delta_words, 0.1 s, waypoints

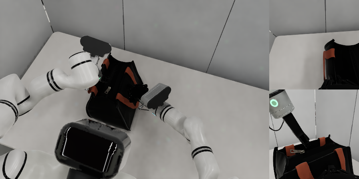R -20 879 537, -62 34 71, 75 0 66, 0. L -136 854 563, 0 87 49, 94 16 -29, 14. Camera 1012, 0 86 51, 100 0 0

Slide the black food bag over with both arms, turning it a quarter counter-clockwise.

R left 5 up 1 near 2 tipleft 1 L right 5 near 1 cw 1 tipright 1 open 18
